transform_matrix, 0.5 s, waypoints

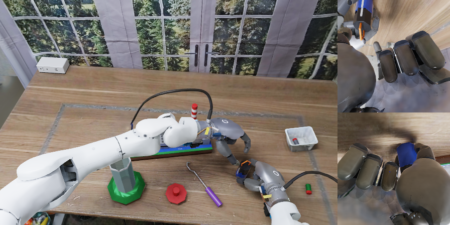R 467 -278 14, 32 42 -85, -79 61 0, 33, tips -59 -141 232, -58 -187 232, -27 -144 133, -6 -146 124, 10 -148 125. L 479 -249 118, -25 -34 -91, 81 -59 -1, 46, tips -68 136 225, -66 194 225, -29 150 123, -9 152 120, 9 156 115. Camera 20 -27 878, 65 1 -76, 2 -100 0
right matrix: -0.521 -0.790 0.324 0.467 -0.666 0.613 0.424 -0.278 -0.534 0.005 -0.845 0.014; gripper: 0.033; thumb: -0.059 -0.141 0.232; index: -0.058 -0.187 0.232; middle: -0.027 -0.144 0.133; ring: -0.006 -0.146 0.124; little: 0.010 -0.148 0.125
left matrix: 0.531 0.809 -0.251 0.479 0.736 -0.588 -0.336 -0.249 -0.419 -0.007 -0.908 0.118; gripper: 0.046; thumb: -0.068 0.136 0.225; index: -0.066 0.194 0.225; middle: -0.029 0.150 0.123; ring: -0.009 0.152 0.120; little: 0.009 0.156 0.115

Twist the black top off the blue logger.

right matrix: -0.521 -0.790 0.324 0.467 -0.667 0.613 0.423 -0.278 -0.533 0.004 -0.846 0.014; gripper: 0.000; index: -0.058 -0.187 0.233
left matrix: 0.519 0.819 -0.245 0.473 0.744 -0.574 -0.343 -0.271 -0.422 -0.004 -0.907 0.074; gripper: 0.048; thumb: -0.067 0.137 0.224; index: -0.066 0.193 0.225
